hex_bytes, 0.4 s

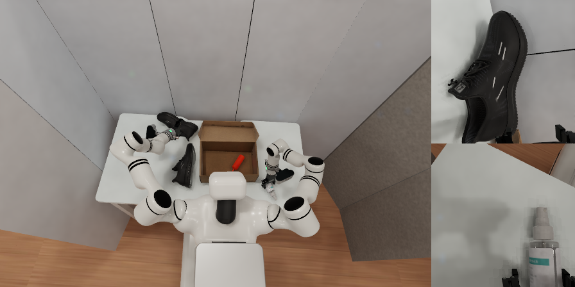R 325 1304 428, 9 98 -19, -90 -1 -43, 58. L -179 1166 730, 28 63 73, 20 -78 59, 62. Camera 1329, 1 88 47, 100 -2 0

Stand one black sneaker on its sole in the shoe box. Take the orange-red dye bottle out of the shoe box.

80B7FE7637FC8087FE0C9800800800800800800000
